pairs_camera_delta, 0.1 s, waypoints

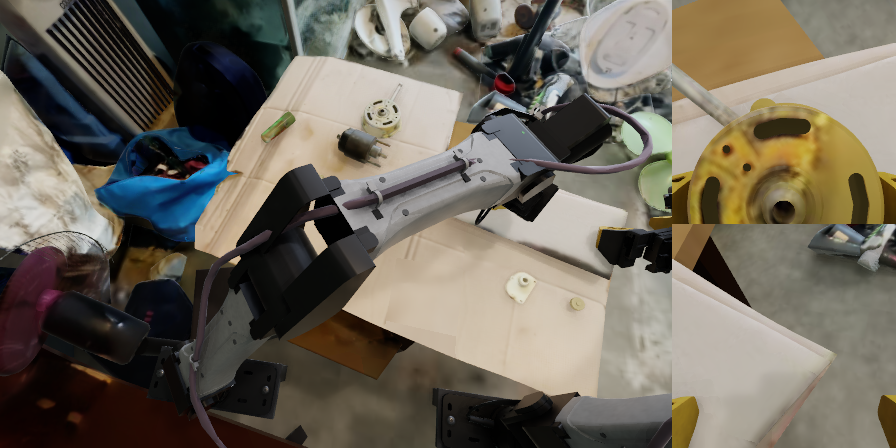R 499 7 584, -16 -41 90, 98 -15 10, 93. L 275 -69 573, 37 -5 93, 77 57 -27, 78. Camera 601, -6 -37 -93

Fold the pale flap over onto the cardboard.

R: rotation rx=-0.5 ry=-0.6 rz=+0.3 grip=+1 | L: position x=+6 y=+20 z=+30 rotation rx=-1.0 ry=-0.5 rz=+0.2 grip=-10
